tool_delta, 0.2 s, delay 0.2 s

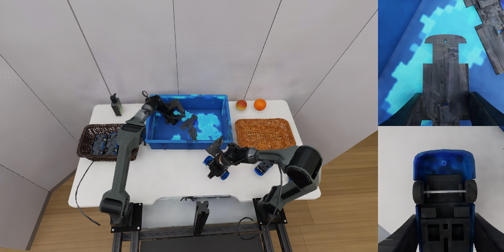R 132 932 378, -16 97 16, 69 0 72, 49. L -85 1001 715, 39 90 20, 46 0 -89, 44. Camera 1018, 0 84 55, 100 0 0

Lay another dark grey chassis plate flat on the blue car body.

R570406524517514443490 L498503501498499500492
